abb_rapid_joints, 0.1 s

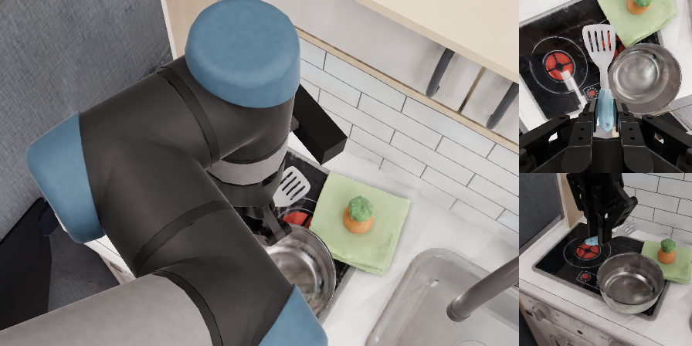R joints -201 -101 137 -123 -90 0, 347 12 122, -5 1 -100, -35 -94 1, 18. Camera 155 -139 771, 34 23 -91, 55 -84 0
MoveAbsJ [-200.6,-100.9,137.5,-123.4,-90.2,-0.1], vmax, fine, tool0;
g_MoveTo 18.2;

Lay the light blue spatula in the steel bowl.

MoveAbsJ [-209.4,-100.1,134.6,-110.5,-92.1,-8.6], vmax, fine, tool0;
g_MoveTo 0.1;
